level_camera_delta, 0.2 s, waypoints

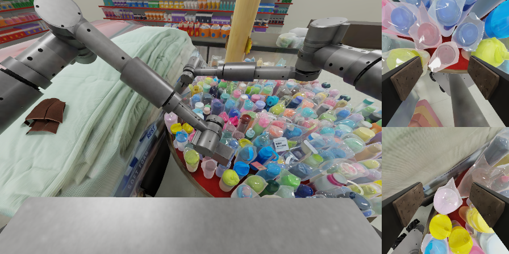R -130 487 611, -40 79 46, 77 1 64, 65. L 97 550 283, 11 98 14, 81 0 -58, 66. Base. Head 0 49. Camera 751, 0 75 66, 100 0 0

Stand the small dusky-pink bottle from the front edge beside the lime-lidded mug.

R500500500500500500499 L501504500501501500498 B500500500 E500500
